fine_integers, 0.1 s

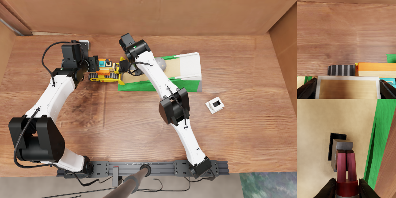R 483 -3 98, 32 -8 -94, 93 21 30, 22. L 493 242 155, 71 -2 -71, -2 -100 1, 63. Camera 53 -33 850, 33 0 -95, -1 -100 0
48291,-285,9840,17924,21926,2090,2195,49253,24153,15502,28868,-261,11958,6307

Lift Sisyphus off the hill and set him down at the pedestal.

48822,117,11863,17750,21612,2560,0,48904,23455,14714,28901,-358,11558,2174
